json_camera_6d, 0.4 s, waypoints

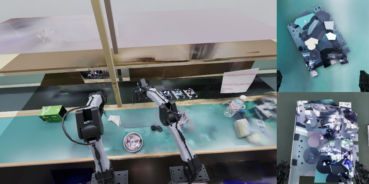R 33 32 1081, -12 19 97, 96 -24 16, 78. L -313 216 871, -36 75 55, -1 -59 81, 93. Camera 854, -3 -69 -72
{"right": {"position": [0.033, 0.032, 1.081], "rotation": [-0.261, -0.953, 0.154, 0.958, -0.236, 0.165], "gripper": 0.078}, "left": {"position": [-0.313, 0.216, 0.871], "rotation": [-0.931, -0.286, -0.226, -0.014, -0.592, 0.806], "gripper": 0.093}}

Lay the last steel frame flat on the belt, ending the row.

{"right": {"position": [0.030, 0.021, 1.078], "rotation": [-0.252, -0.960, 0.123, 0.957, -0.228, 0.182], "gripper": 0.037}, "left": {"position": [-0.311, 0.235, 0.885], "rotation": [-0.746, -0.100, -0.659, -0.468, -0.624, 0.625], "gripper": 0.094}}
